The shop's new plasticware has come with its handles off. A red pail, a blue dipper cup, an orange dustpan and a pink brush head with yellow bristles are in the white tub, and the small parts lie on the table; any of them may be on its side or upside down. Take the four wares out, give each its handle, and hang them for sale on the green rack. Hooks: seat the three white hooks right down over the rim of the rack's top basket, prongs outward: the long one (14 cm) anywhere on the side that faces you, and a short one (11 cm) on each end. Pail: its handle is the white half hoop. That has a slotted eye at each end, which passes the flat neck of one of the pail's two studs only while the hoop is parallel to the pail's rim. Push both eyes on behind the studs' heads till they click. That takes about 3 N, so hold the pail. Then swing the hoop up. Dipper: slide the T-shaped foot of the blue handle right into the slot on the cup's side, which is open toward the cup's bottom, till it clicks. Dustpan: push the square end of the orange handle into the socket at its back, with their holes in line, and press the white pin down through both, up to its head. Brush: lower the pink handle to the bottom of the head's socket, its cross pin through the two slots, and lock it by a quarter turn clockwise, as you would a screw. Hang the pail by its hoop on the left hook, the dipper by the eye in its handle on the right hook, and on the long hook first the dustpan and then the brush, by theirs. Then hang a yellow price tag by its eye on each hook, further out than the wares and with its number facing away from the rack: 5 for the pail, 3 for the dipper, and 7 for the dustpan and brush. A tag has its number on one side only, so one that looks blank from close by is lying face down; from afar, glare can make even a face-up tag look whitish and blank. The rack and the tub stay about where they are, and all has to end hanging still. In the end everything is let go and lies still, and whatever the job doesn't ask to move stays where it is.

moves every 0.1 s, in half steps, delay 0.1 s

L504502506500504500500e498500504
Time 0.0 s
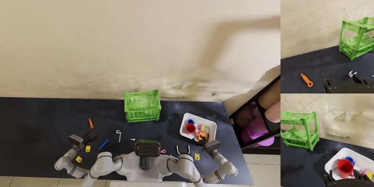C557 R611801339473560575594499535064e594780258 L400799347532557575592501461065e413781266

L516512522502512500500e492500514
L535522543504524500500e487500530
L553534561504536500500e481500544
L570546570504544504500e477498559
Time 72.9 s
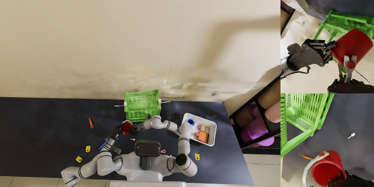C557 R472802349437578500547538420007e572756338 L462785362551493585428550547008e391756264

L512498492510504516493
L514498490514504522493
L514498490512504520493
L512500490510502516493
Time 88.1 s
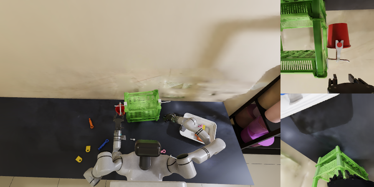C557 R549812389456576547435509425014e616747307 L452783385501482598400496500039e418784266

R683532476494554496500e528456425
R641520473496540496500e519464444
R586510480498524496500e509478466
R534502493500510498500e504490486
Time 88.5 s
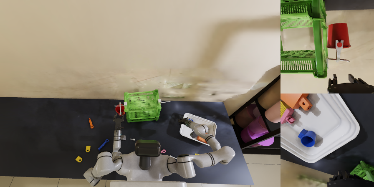C557 R589819385480580556409506458014e623738292 L452783385501482598400496500039e418784266

R506500498
hold
hold
hold
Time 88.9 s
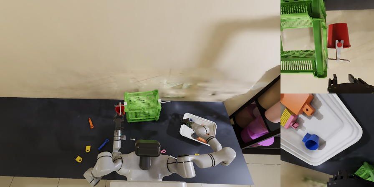C557 R591820384481580556408507460014e623738290 L452783385501482598400496500039e418784266

R530522505500510500500e498510502
R594572508498532498500e496530502
R638614495494544494500e492548504
R608600484494534494500e492542502
R542546491498514498500e496522502
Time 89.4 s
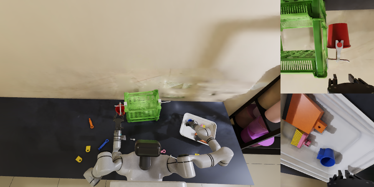C557 R611835384497582557402509481014e623742291 L452783385501482598400496500039e418784266

R502508502
R498500504
hold
R498500502
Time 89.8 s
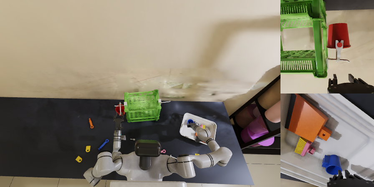C557 R614838383499583556402510484014e622744291 L452783385501482598400496500039e418784266

R496500502
R496500502
R496500502
R496500502
R496500502
R496500502
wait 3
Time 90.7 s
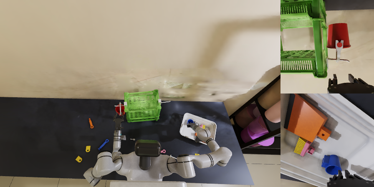C557 R614838383499583556402509484014e622744291 L452783385501482598400496500039e418784266

hold
R498508510502500500512
R498518516502502500512
R496524518500502502509
R496520514
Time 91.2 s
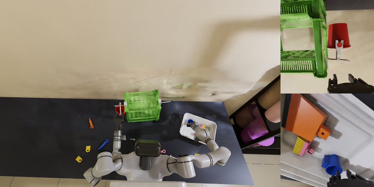C557 R614840385499582557402509485025e621747292 L452783385501482598400496500039e418784266

R496518516
R498522516
R496526518
R496526518
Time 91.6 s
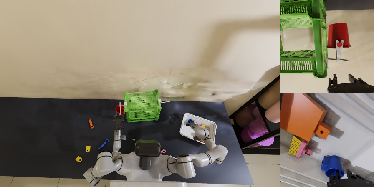C557 R614845388499582557401509486026e619750296 L452783385501482598400496500039e418784266

R496518514
R496512508
R498508506
R498506502500500500473
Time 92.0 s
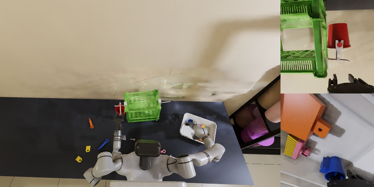C557 R614848391499582557401509486026e618753298 L452783385501482598400496500039e418784266

R500502500500500500473
R500502500500498498484
R500502498500500500495
R500500498500500500495
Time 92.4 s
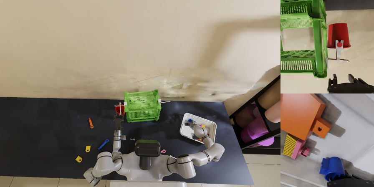C557 R613848391499582557401509485006e617753298 L452783385501482598400496500039e418784266

R500500498500500500495
R502486498
R504472498
R508432500
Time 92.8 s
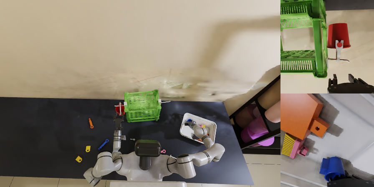C557 R612847391498582557401508485006e618752298 L452783385501482598400496500039e418784266

R510402498
R514386500
R514390496
R512388498
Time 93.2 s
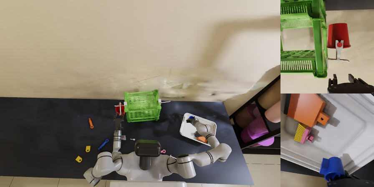C557 R612830391498582558401508485006e622742296 L452783385501482598400496500039e418784266

R510386500
R508430502
R508478500
R504502494
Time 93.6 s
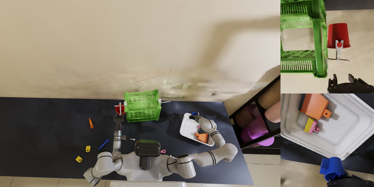C557 R613811391499582558401509485006e623728294 L452783385501482598400496500039e418784266

hold
hold
R504500498
R504500498
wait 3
L502506502498502500500e498500500
L506526502492506504500e486492500
L508554502482514510500e470482501
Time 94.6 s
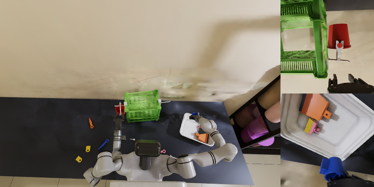C557 R613811391499582558401509485006e623728294 L452785386502483599400496501039e417783266

L512584498472522517500e452470501
L506604488466526521500e440460503
L495622476461530523500e432448506
L477636461453530525500e428436508
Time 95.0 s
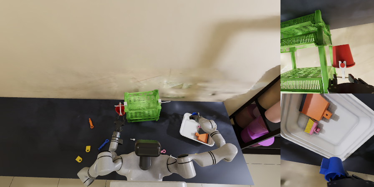C557 R613811391499582557401509485006e623728294 L454803384519505598403487519039e407777266

L459640443447530527500e426424510
L438634427445528527500e428414514
L418620414443524527500e434408517
L400604400441520527500e444402519
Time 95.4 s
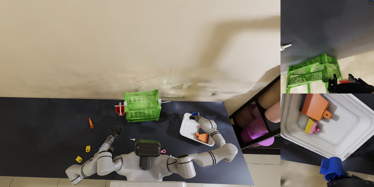C557 R613811391499582557401509485006e623728294 L445831371533545583412483545039e394762268

L390578394443516525500e452398521
L386554393447512525500e464400521
L386530397451508523500e474404521
L392512404455508523500e484412518
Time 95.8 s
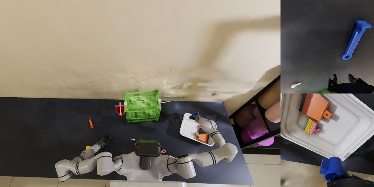C557 R613811391499582557401509485006e623728294 L427845352531575558419490557039e385744272

L406498416460502517500e490422520
L424488432468500515500e496434516
L445484451478500510500e500452512
L467488473488502506500e500472508
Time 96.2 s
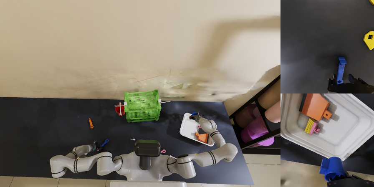C557 R613811391499582557401509485006e623728294 L408846334522592532421497561039e383729275

L486496492e500490504
L496498500
hold
hold
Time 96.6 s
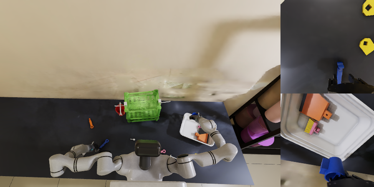C557 R613811391499582557401509485006e623728294 L404845330520594527422498562039e383726276

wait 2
L502512504
L504524508498500498500
L508528512
L508524510498498496500
L508524508
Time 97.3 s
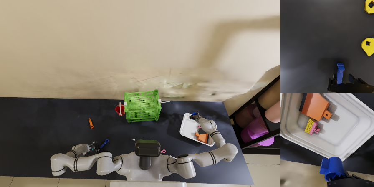C557 R613811391499582557401509485006e623728294 L404849331520594526421500562039e382729278

L508526510
L510528510
L508524510
L508518508
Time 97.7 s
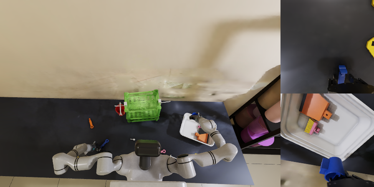C557 R613811391499582557401509485006e623728294 L405853333521594526421501561039e382734279

L506514506
L504510504502502500486
L504508504500502500486
L502506502500500500485
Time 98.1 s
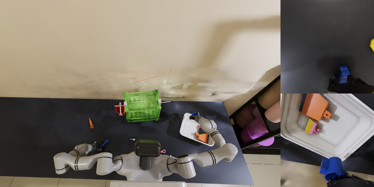C557 R613811391499582557401509485006e623728294 L406856333521594526422500562035e383736280

L502504504500500500493
L502504502500500500476
L502502502500500500479
L500502500500500500486
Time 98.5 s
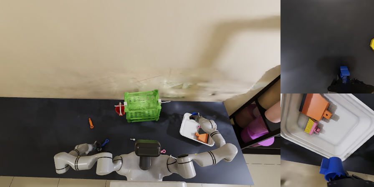C557 R613811391499582557401509485006e623728294 L406856334521594526422500562015e383737281

L500502500500500500486
L502502500500500500485
L502486500
L500472500
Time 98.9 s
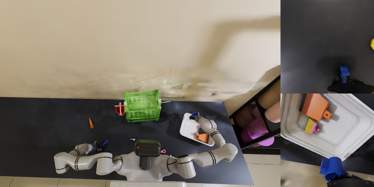C557 R613811391499582557401509485006e623728294 L407856334521594526421500562016e383736281

L496452500
L496438498
L496434498
L494434498
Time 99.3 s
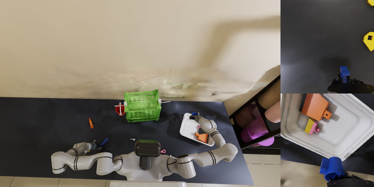C557 R613811391499582557401509485006e623728294 L407846334521594526422500562016e382728280

L494462496
L494488496
hold
hold
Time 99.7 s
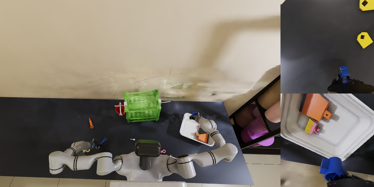C557 R613811391499582557401509485006e623728294 L406839334521594526422500562016e383721279

hold
R462506499496496510495e500514504
R374510495491484534495e496542514
R296500489489474554495e492566520
R318488486491476548495e490558518
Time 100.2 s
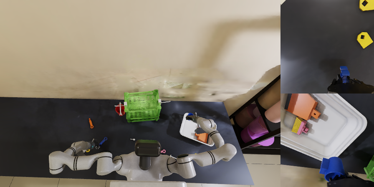C557 R598811390483583553403494478006e623732295 L407839334521594526422500562016e383721279

R410494490497488524495e494530510
R476500499500498506495
R496500502
hold
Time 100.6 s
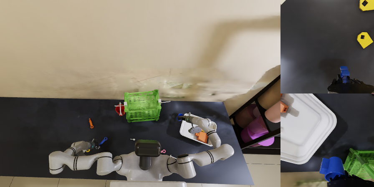C557 R581810388466580549407478471006e622739297 L407839334521594526421500562016e383721279

hold
R496498502
R496498502
hold
R460496499498492510495e496514508
R364482489497478534495e485544524
R255448470495458564495e467580543
R193400439498442584495e447600555
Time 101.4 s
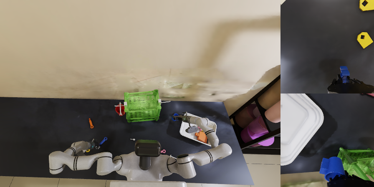C557 R564808387449574544415464461006e620743300 L407839334521594526421500562016e383721279

R307424456499464554495e463564537
R333400442501464554495e455558533
R330366426505456564495e445564537
R356376427503462556495e449552533
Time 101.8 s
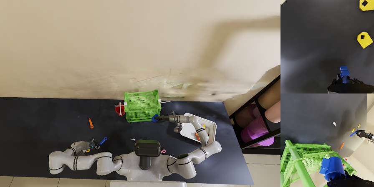C557 R521788375412542522454435439006e612757308 L407839334521594526421500562016e383721279

R445448469501484524495e476522515
R488488494500496506495
hold
hold
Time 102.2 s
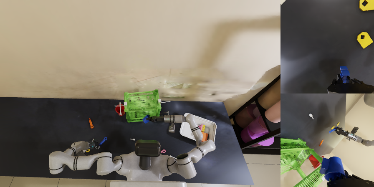C557 R509777369404526511473430434006e606763311 L407839334521594526421500562016e383721279

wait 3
L506504502500496496490e500508498
L524510507498484486490e498522500
L552516517493468472490e496540502
L585520528489454458490e496560504
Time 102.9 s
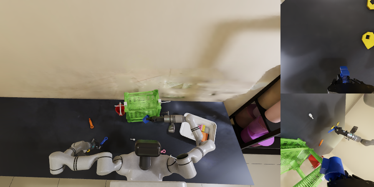C557 R508777369404526511473430434006e606763311 L410840334525593526417507555016e383724279

L615520539485444446490e498578506
L643512549479436434490e504592510
L665498556472432423490e512602516
L681482562464432415490e524610519
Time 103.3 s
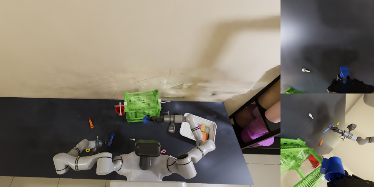C557 R508777369404526511473430434006e606763311 L433843342549582530413547512016e383740281

L692462566456434407490e537614525
L696438570450442401490e547612529
L688420570444448397490e559608533
L674404568444456399490e569600532
